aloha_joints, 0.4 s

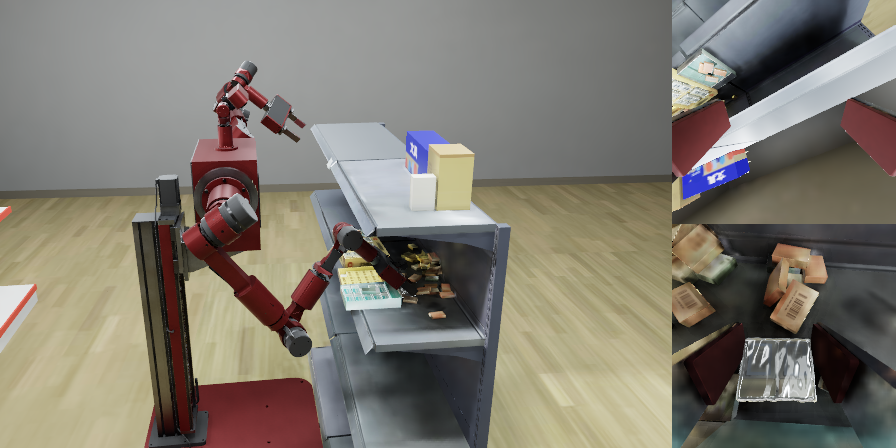R joints 125 -98 -102 -106 -8 96 7, 534 -182 17, 73 4 -68, 6 -100 0, 50. L joints -142 7 80 -144 76 -92 -27, 259 497 371, 77 1 -64, 30 88 37, 92. Camera 82 -1767 818, 13 93 -34, 99 -14 0
[-2.486, 0.128, 1.390, -2.517, 1.324, -1.598, -0.468, 1.00, 2.189, -1.706, -1.788, -1.856, -0.132, 1.675, 0.129, 0.55]

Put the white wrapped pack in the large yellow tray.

[-2.489, 0.122, 1.390, -2.509, 1.327, -1.607, -0.461, 1.00, 2.217, -1.716, -1.781, -1.872, -0.136, 1.719, 0.119, 0.42]
